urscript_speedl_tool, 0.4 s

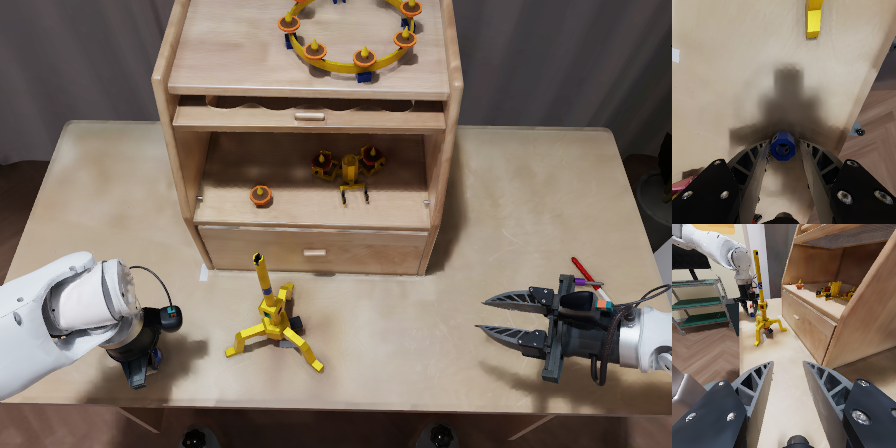R 211 696 272, -85 42 30, 33 0 94, 35. L -306 840 259, 0 100 1, 29 1 -96, 36. Camera 861, 0 85 52, 100 0 0

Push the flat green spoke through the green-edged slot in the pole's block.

speedl(in_tool([0.025, -0.039, 0.127, -0.05, 0.14, 0.01]), a=5) # right
rq_move(149) # right
speedl(in_tool([-0.003, -0.004, -0.071, 0.00, 0.00, 0.00]), a=5) # left
rq_move(151) # left
